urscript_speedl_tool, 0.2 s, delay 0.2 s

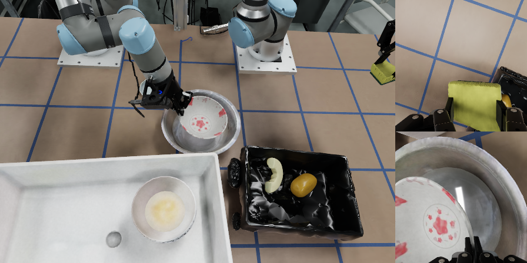R -14 690 472, 34 94 -5, -93 34 16, 6. L 484 431 439, 0 100 1, 36 1 -93, 47. Camera 798, 5 86 50, 100 -6 0

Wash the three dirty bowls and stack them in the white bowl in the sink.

speedl(in_tool([-0.002, 0.015, 0.040, 0.00, 0.00, 0.00]), a=5) # right
rq_move(255) # right
speedl(in_tool([0.000, 0.000, 0.000, 0.00, 0.00, 0.00]), a=5) # left
rq_move(234) # left
